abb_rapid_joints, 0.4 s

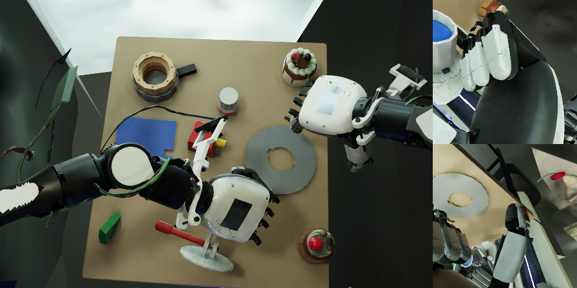R joints -15 -55 73 -121 37 37, 442 -190 89, -50 21 -84, -57 -81 14, 94, tips 37 135 67, 42 11 76, 22 75 5, 35 74 -9, 46 75 -28. L joints 16 -71 55 119 -41 -4, 335 -23 88, -15 11 -98, -34 -94 -6, 45, tips 38 -109 74, 39 -38 76, 22 -73 14, 36 -74 -2, 50 -73 -16. Camera 174 10 870, 31 -1 -95, 5 -100 3
T_ROB_R: MoveAbsJ [-15.3,-54.8,73.2,-120.5,37.2,37.3], vmax, fine, tool0;
T_ROB_R: g_MoveTo 94.0;
T_ROB_R: Set_thumb [36.9,134.7,67.3];
T_ROB_R: Set_index [42.1,10.7,76.2];
T_ROB_R: Set_middle [21.8,74.6,5.1];
T_ROB_R: Set_ring [35.0,74.5,-8.8];
T_ROB_R: Set_little [46.2,74.6,-28.1];
T_ROB_L: MoveAbsJ [16.1,-70.9,54.8,118.7,-40.6,-3.8], vmax, fine, tool0;
T_ROB_L: g_MoveTo 45.5;
T_ROB_L: Set_thumb [37.8,-108.9,73.8];
T_ROB_L: Set_index [39.1,-37.7,76.4];
T_ROB_L: Set_middle [21.9,-73.2,13.8];
T_ROB_L: Set_ring [35.5,-74.0,-1.8];
T_ROB_L: Set_little [50.4,-73.1,-16.1];

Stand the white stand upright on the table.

T_ROB_L: MoveAbsJ [17.2,-64.4,45.6,114.6,-43.9,24.5], vmax, fine, tool0;
T_ROB_L: g_MoveTo 0.0;
